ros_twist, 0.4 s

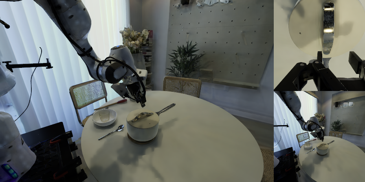R 596 -35 230, 35 0 -94, 7 100 3, 48. Camera 190 -574 603, 53 75 -40, 81 -58 -1

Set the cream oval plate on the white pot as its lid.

twist: {linear: {x: -0.024, y: 0.000, z: 0.055}, angular: {x: -0.01, y: -0.01, z: 0.00}}
gripper: {position: 0.048}
